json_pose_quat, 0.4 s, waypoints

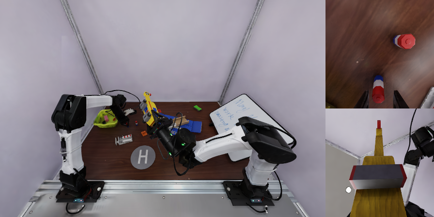R 200 56 311, 76 56 32, -7 56 -83, 44. L 406 281 41, 11 -17 -98, -78 -63 2, 32. Camera -171 0 651, 78 1 -63, 0 -100 -1
{"right": {"position": [0.200, 0.056, 0.311], "rotation": [0.793, -0.438, 0.387, -0.172], "gripper": 0.044}, "left": {"position": [0.406, 0.281, 0.041], "rotation": [0.051, 0.897, -0.430, 0.088], "gripper": 0.032}}

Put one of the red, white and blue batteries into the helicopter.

{"right": {"gripper": 0.000}, "left": {"position": [0.411, 0.282, 0.037], "rotation": [0.041, 0.909, -0.404, 0.091]}}
